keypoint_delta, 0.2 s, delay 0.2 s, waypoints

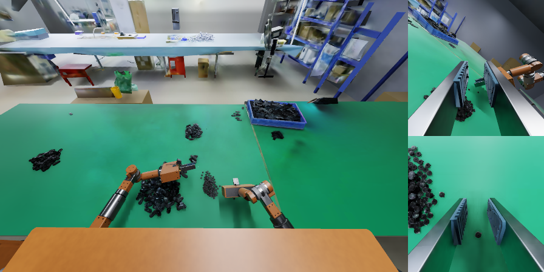R 172 785 338, -3 87 50, 100 -1 7, 26. L -59 656 402, 97 -2 23, 17 -61 -77, 20. Base. Camera 835, 0 72 69, 100 0 0

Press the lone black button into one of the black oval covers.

R502500490503500500494500500 L500499500501499497499505503 B500500500
